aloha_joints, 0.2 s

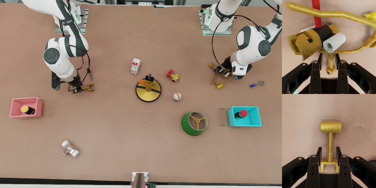R joints 30 21 -12 -133 11 154 89, 495 -367 42, 1 0 -100, -99 -17 -1, 34. L joints 44 16 -41 -154 -1 154 -42, 348 486 16, -19 -18 -96, 70 -72 0, 34. Camera 889 6 1027, -34 -1 -94, -1 100 0
[0.767, 0.272, -0.713, -2.695, -0.021, 2.684, -0.726, 0.38, 0.528, 0.364, -0.208, -2.323, 0.197, 2.696, 1.547, 0.38]

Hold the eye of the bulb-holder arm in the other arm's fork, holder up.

[0.731, 0.335, -0.667, -2.682, 0.016, 2.731, -0.766, 0.39, 0.528, 0.364, -0.208, -2.323, 0.197, 2.696, 1.547, 0.39]
